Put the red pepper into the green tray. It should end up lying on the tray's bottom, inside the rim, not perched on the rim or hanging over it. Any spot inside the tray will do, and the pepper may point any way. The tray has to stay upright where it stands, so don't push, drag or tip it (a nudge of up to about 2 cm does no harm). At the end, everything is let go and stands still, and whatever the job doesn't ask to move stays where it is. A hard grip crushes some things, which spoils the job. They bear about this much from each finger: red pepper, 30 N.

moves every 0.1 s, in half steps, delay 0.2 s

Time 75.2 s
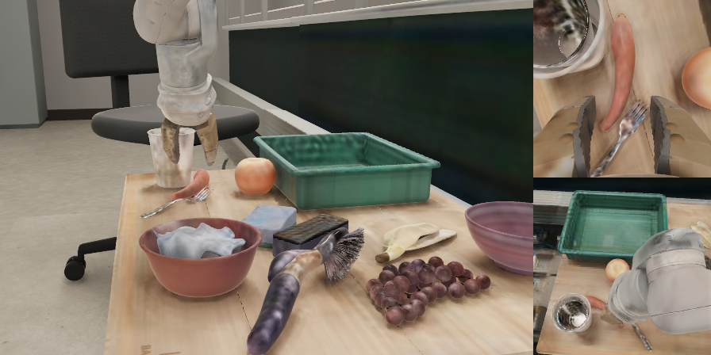C514 R466555501501593537400498507073e478439393

R501510502504500498500
R500510500504500498500
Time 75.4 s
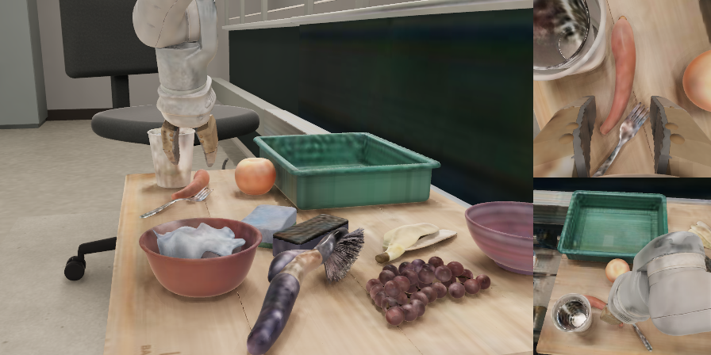C514 R466555501501592538400498508073e478439393

R501510502
R501510502
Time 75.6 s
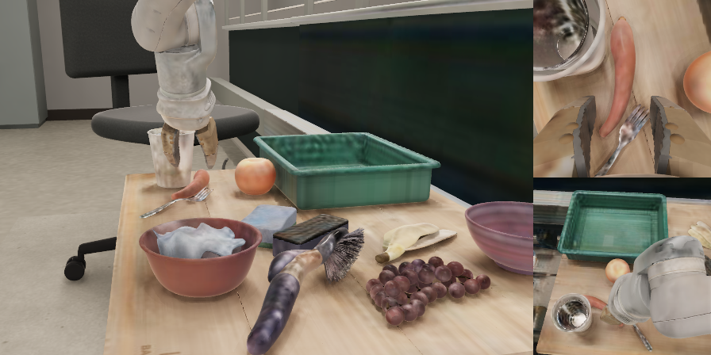C514 R466556501502592540400499508073e478440393

R499510503
R502510504
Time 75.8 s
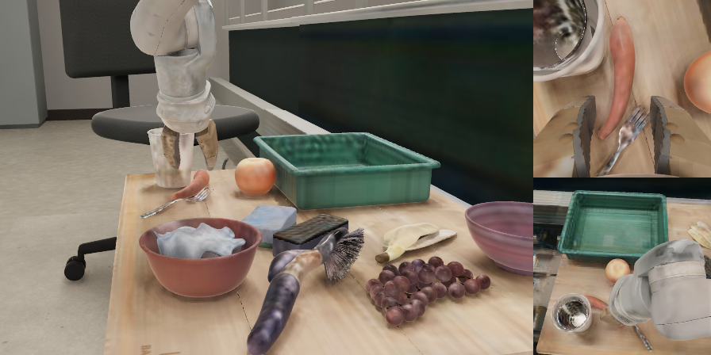C514 R466557502502591540400499508073e479441393

R502510504
R502510504
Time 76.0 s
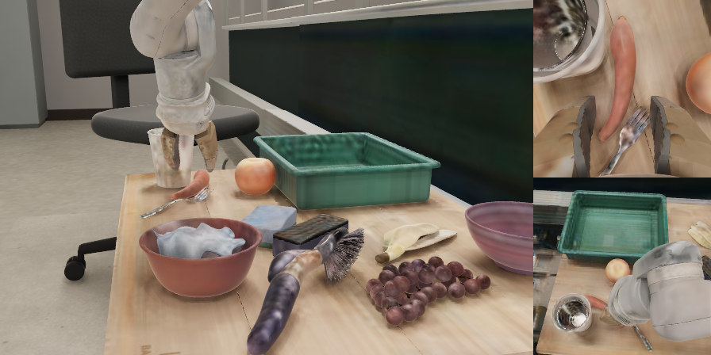C514 R466558502502591540400499508073e479442394

R502506504
hold
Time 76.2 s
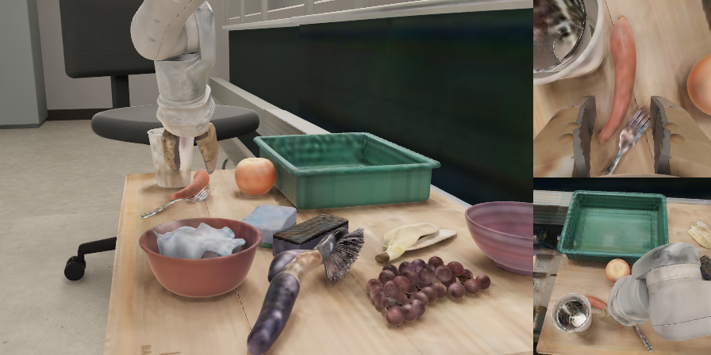C514 R466559502502591540400499508073e480442394

hold
hold
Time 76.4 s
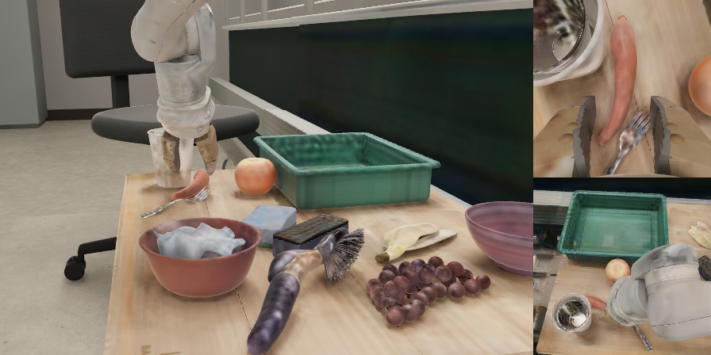C514 R466559503502591540400499508073e480443395

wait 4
R501510502
R501518506
R500522509
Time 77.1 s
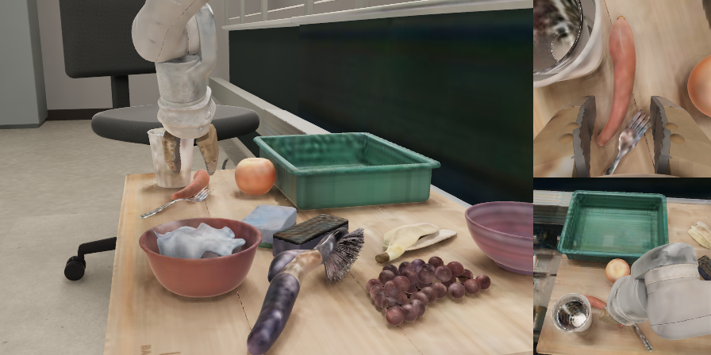C514 R466560503503591540400499508073e480443395

R500522509
R500524509
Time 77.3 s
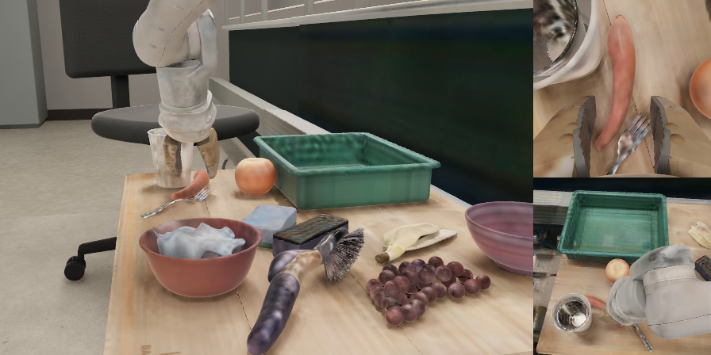C514 R467562504503591540400499508073e481445396

R499524510
R498518508
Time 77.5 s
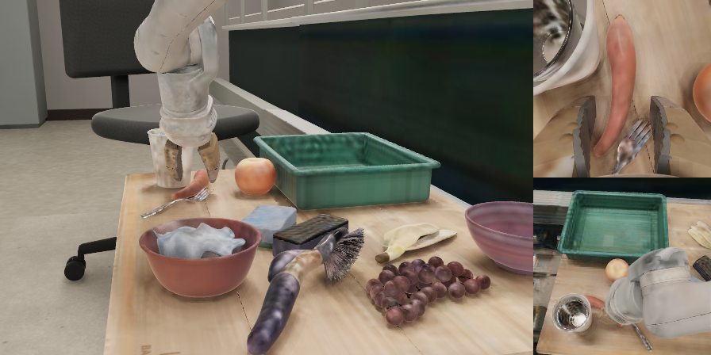C514 R467564504503591540400499508073e482446397

R498514505
R501510502501500502460
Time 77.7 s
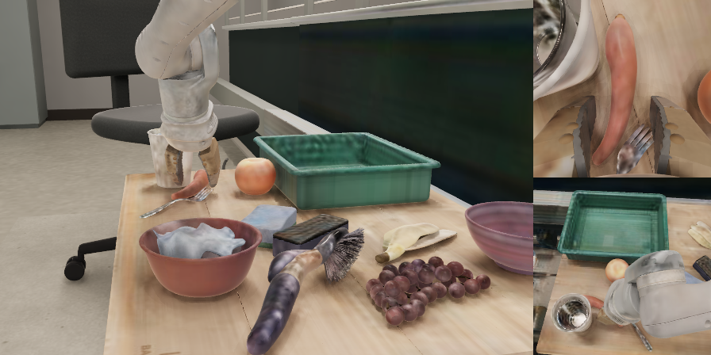C514 R467566505503591540400499508073e483448399

R500506500501500502460
R502502499500500500461
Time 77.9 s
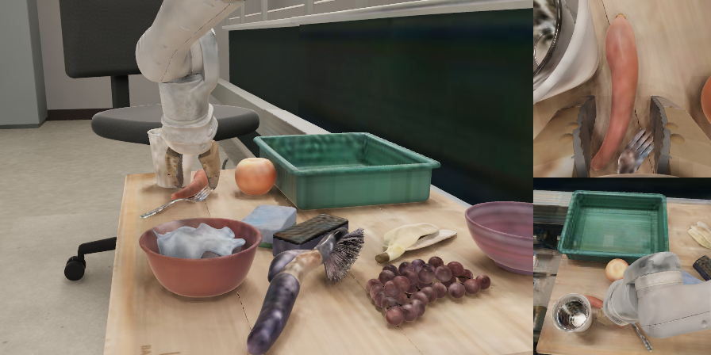C514 R467567506502591540400499508066e483449400

R502502499500500500479
R502502499500500500492
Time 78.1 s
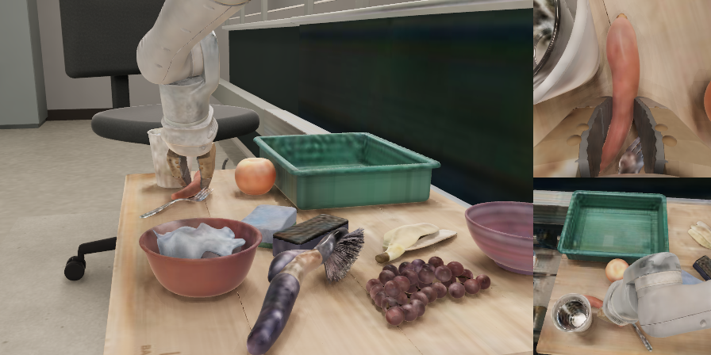C514 R466568506502591541400498508033e484450400

R502500499500500500495
R504488498
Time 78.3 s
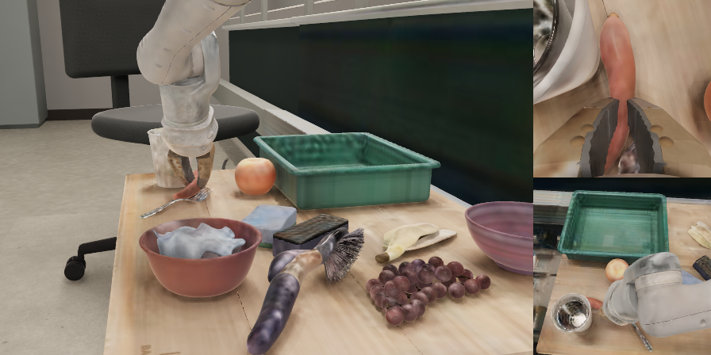C514 R466568506502591541400498508024e484450400

R506478499
R509470500499500498506
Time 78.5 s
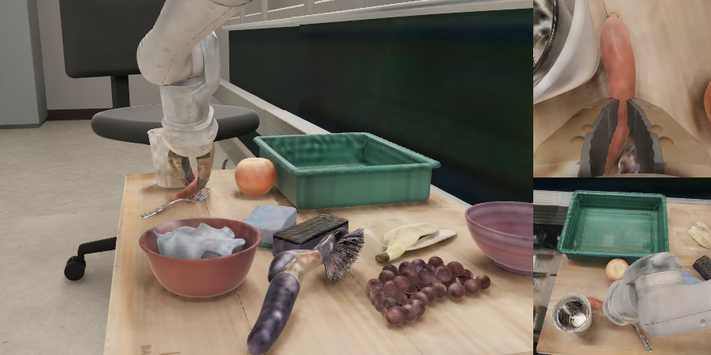C514 R466568506502591541400498508023e484450399

R511468499
R512468500
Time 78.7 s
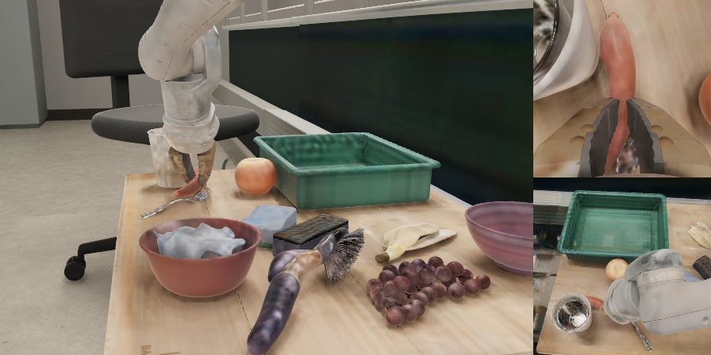C514 R467566505501592540400498508023e483448399

R513470500
R511470499
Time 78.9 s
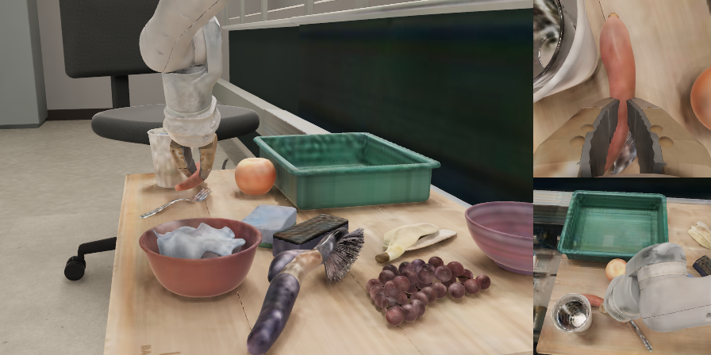C514 R468563505502592540400498508023e482446398

R512468498
R512468498
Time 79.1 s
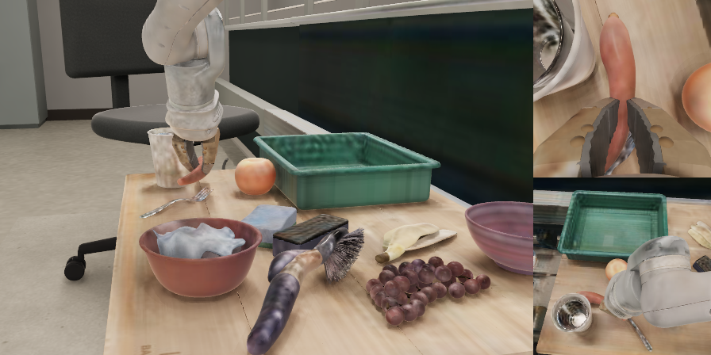C514 R469560505502592540400499508023e481444396

R512470500
R511472499
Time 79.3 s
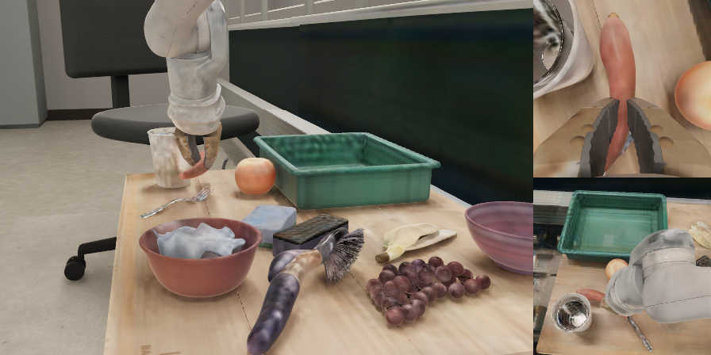C514 R471557505502592540400499508023e480442395

R511470499
R512470498
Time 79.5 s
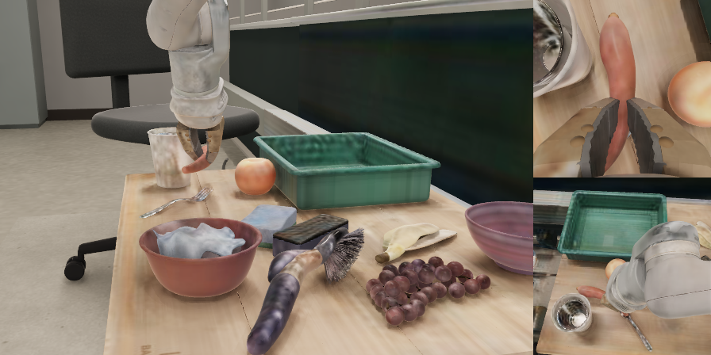C514 R471555505502592540400499508023e479441394

R511468499
R511468499
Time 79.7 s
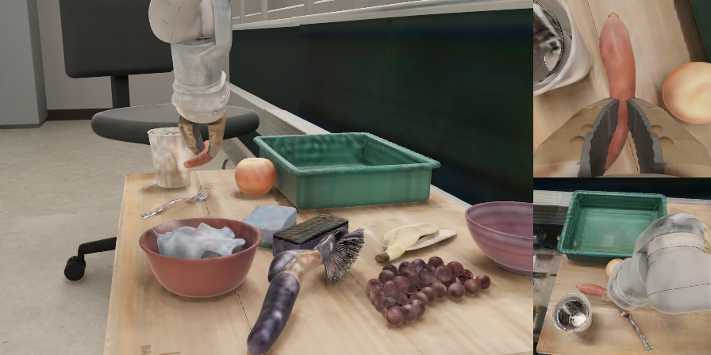C514 R472552504502592540400499508023e478439393

R512468500
R512470498
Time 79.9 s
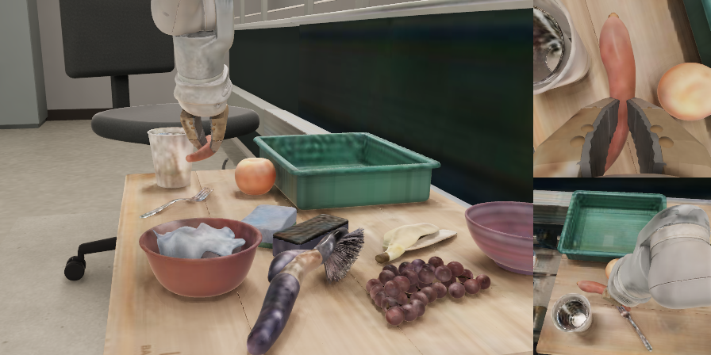C514 R473549504502592540400499508023e477438392

R511472499
R506482499
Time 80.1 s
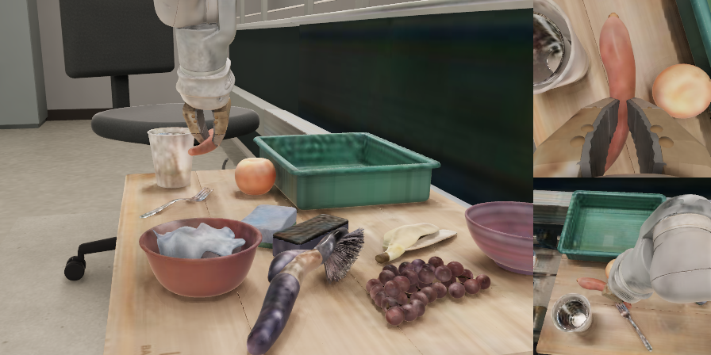C514 R475546504502592540400499508023e476436391

R501492502
hold
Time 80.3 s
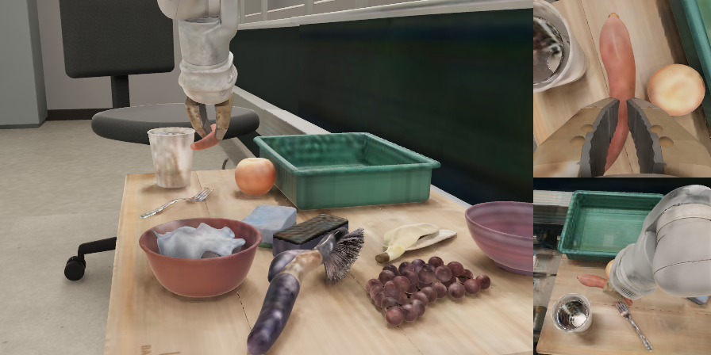C514 R476544503502592540400499508023e475435390

hold
hold
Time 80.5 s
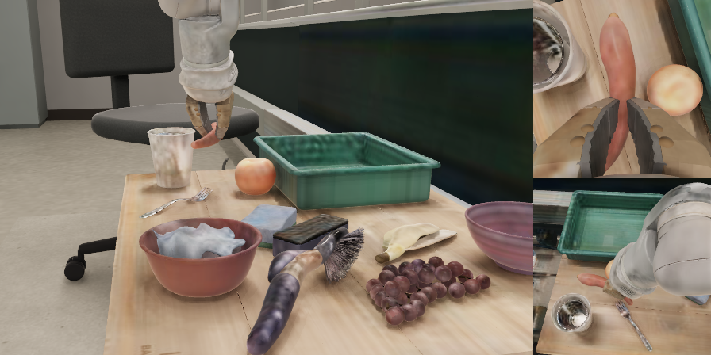C514 R476544503502592540400499508023e475435390

hold
R513496507502504499500e503504501
R549492523502512499500e511516508
R593490538502522499500e521532518
R632492546503530496500e530544529
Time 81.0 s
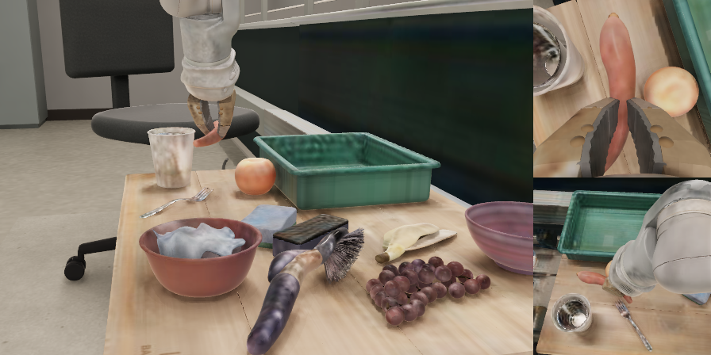C514 R479543505504591541401499510023e475436390

R658498539501538497500e533552535
R667506527499542498500e533556539
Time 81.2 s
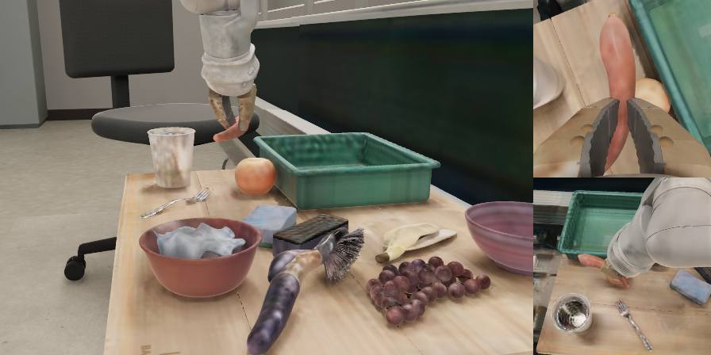C514 R490541509509591541402501519023e478439392

R663514511496540497500e530556538
R644520497495538498500e525552534
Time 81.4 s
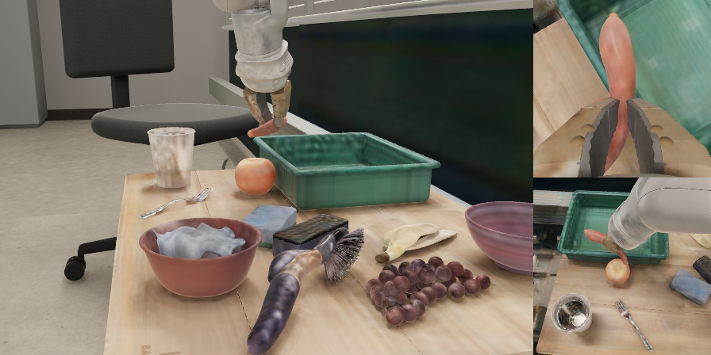C514 R513540513518591538407502537023e482445397

R611522490496532500500e520542528
R565518490498518501500e511526517
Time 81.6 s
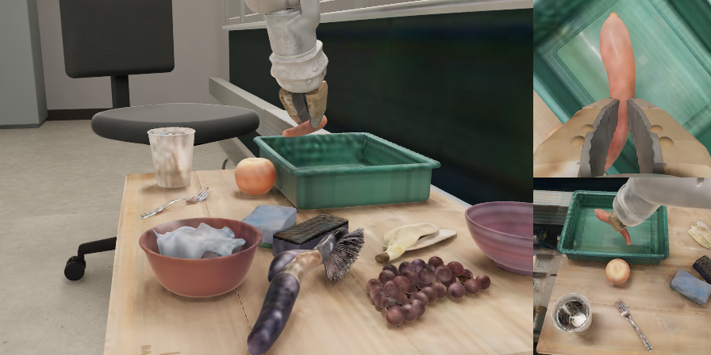C514 R529541513524591534414504550023e484450400

R525510496500506500500e506512506
R504506498
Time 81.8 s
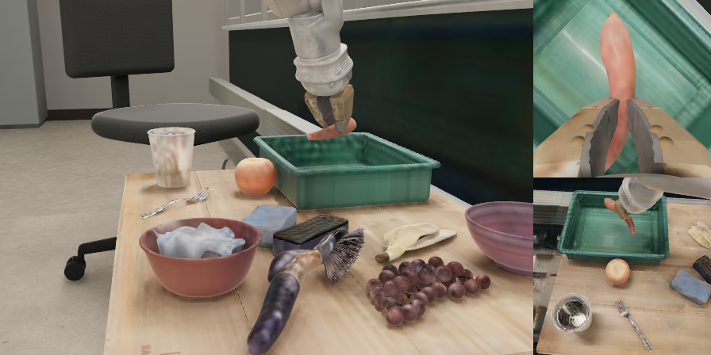C514 R535543512526591531417504555023e485453402

R500504500
hold
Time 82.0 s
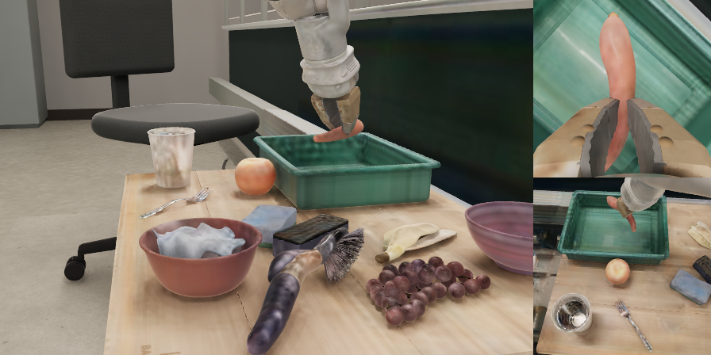C514 R537543511526591531418504557023e486454402

hold
hold
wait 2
